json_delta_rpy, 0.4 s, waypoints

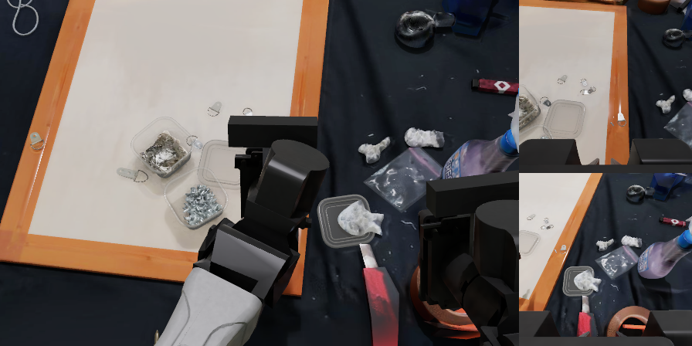R 410 -194 163, 71 6 -70, 9 -100 1, 28. L 520 -20 115, 77 -9 -63, -8 -100 5, 13. Camera 217 13 836, 42 -2 -91, -4 -100 0

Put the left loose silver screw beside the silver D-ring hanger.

{"right": {"position": {"x": -0.3, "y": 0.0, "z": -0.2}, "rotation": {"roll": 0.0, "pitch": 0.1, "yaw": 0.0}}, "left": {"position": {"x": 0.0, "y": 0.0, "z": -2.0}, "rotation": {"roll": 0.1, "pitch": 0.2, "yaw": 0.0}}}
